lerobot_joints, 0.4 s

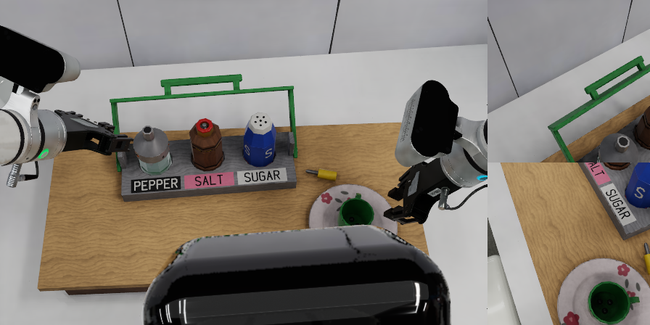R joints 28 104 -72 -99 -131 -114 132, 325 -202 217, 12 32 -94, 93 -36 0, 27. L joints -28 -98 80 109 133 90 -175, 429 190 284, 53 -32 -78, -52 -85 0, 3. Camera -26 35 971, 50 -4 -87, -7 -100 0
{"right_j1.pos": 27.7, "right_j2.pos": 104.4, "right_j3.pos": -72.4, "right_j4.pos": -99.3, "right_j5.pos": -131.4, "right_j6.pos": -114.4, "right_j7.pos": 131.9, "right_grip.pos": 44, "left_j1.pos": -27.8, "left_j2.pos": -98.1, "left_j3.pos": 80.5, "left_j4.pos": 109.0, "left_j5.pos": 132.6, "left_j6.pos": 90.3, "left_j7.pos": -174.6, "left_grip.pos": 6}

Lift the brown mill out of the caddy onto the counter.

{"right_j1.pos": 27.7, "right_j2.pos": 104.4, "right_j3.pos": -72.4, "right_j4.pos": -99.3, "right_j5.pos": -131.3, "right_j6.pos": -114.4, "right_j7.pos": 131.9, "right_grip.pos": 46, "left_j1.pos": -48.1, "left_j2.pos": -104.0, "left_j3.pos": 90.8, "left_j4.pos": 96.1, "left_j5.pos": 140.8, "left_j6.pos": 98.3, "left_j7.pos": -186.8, "left_grip.pos": 66}
